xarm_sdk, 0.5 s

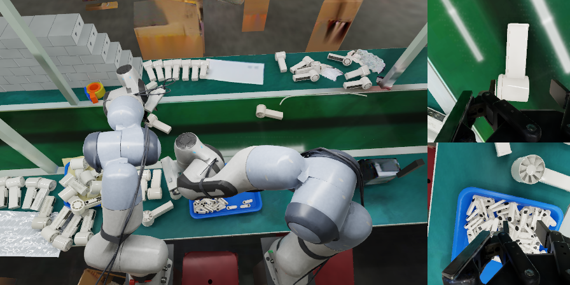R 301 96 155, 1 4 -100, 96 29 2, 44. L 712 306 105, 3 -13 -99, -87 48 -9, 78. Camera -134 19 1192, 52 -3 -86, -6 -100 -1
right.set_servo_cartesian([300.5, 96.4, 155.1, 179.1, -1.8, 106.8])
right.set_gripper_position(423)
left.set_servo_cartesian([712.1, 305.5, 104.6, -174.8, -5.4, -119.5])
left.set_gripper_position(753)

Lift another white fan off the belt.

right.set_servo_cartesian([292.2, 90.5, 157.7, 180.3, -2.7, 106.8])
left.set_servo_cartesian([717.4, 304.0, 98.1, -174.5, -6.2, -120.1])
left.set_gripper_position(755)
